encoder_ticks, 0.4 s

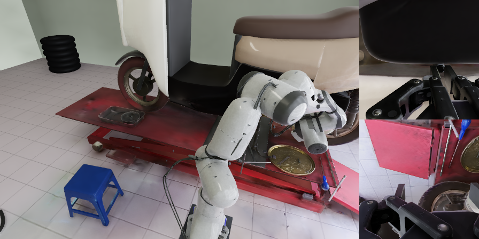R joints -3 -63 -7 -160 -3 125 -7, 348 -382 397, 49 1 -87, 0 100 2, 89. L joints -58 15 18 -120 126 126 29, 633 -36 327, 100 1 -2, 1 -100 2, 16. Camera -527 258 900, 78 31 -54, 37 -93 0
2018,1326,1964,232,2016,3473,1964,89,1383,2223,2256,679,3484,3481,2378,16

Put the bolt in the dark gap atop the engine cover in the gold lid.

2018,1326,1964,232,2016,3473,1964,89,1385,2232,2260,694,3479,3497,2390,16
